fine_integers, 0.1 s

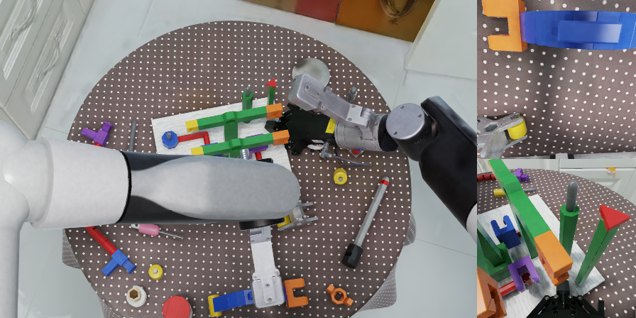R 538 -38 25, 22 80 -56, 97 -25 2, 0. L 412 4 33, 24 7 -97, -26 97 0, 16. Camera 123 -6 1075, 32 2 -95, 6 -100 0
53820,-3829,2484,-18618,-14532,-10104,0,41172,358,3287,-3760,28646,548,1596

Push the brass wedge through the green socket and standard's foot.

53252,-4097,1404,-18776,-14604,-9812,0,41753,543,3287,-3790,28647,531,0
